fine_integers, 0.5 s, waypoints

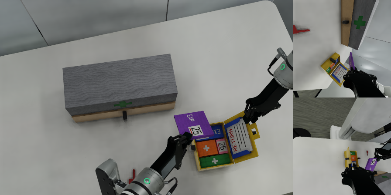R 320 -258 144, -29 38 -88, 4 92 38, 12. L 302 -92 153, 55 -72 -41, 57 -3 82, 7. Camera 164 37 900, 33 -7 -94, -22 -98 0
32012,-25846,14354,185,-27911,-5639,1246,30194,-9198,15314,17008,10494,1285,682

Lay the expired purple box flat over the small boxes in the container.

32012,-25856,14348,181,-27913,-5634,1204,28865,-13063,13330,17320,11381,301,196
